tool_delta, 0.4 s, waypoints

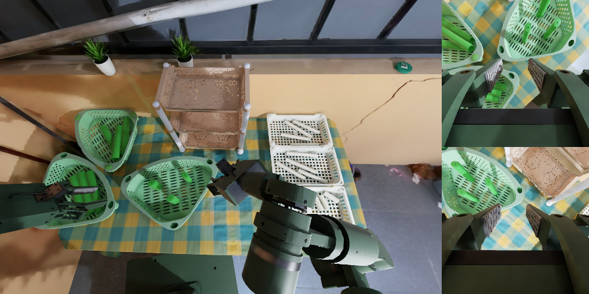R -20 527 149, -28 91 32, 76 0 65, 47. L -394 527 87, 26 93 26, 71 0 -70, 49. Base. Camera 700, -3 91 42, 100 4 0

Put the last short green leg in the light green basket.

done
